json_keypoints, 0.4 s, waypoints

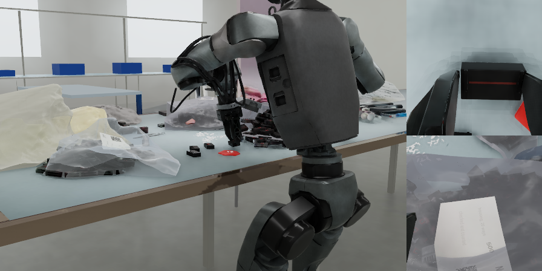R 243 -272 184, 73 33 -60, 40 -92 -2, 82. L 218 -11 24, -9 -18 -98, -93 36 2, 37. Camera -640 752 242, 78 -60 -18, -61 -79 0
{"right": {"points": [155.6, -311.7, 256.3, 222.8, -225.2, 185.6, 263.3, -318.5, 183.2]}, "left": {"points": [228.2, 10.2, 141.6, 191.0, -0.8, 24.5, 244.3, -21.3, 23.4]}}

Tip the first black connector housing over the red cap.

{"right": {"points": [155.6, -311.7, 256.5, 222.8, -225.2, 185.8, 263.4, -318.5, 183.5]}, "left": {"points": [232.8, -3.3, 139.2, 206.2, -4.5, 19.9, 250.0, -21.5, 19.6]}}
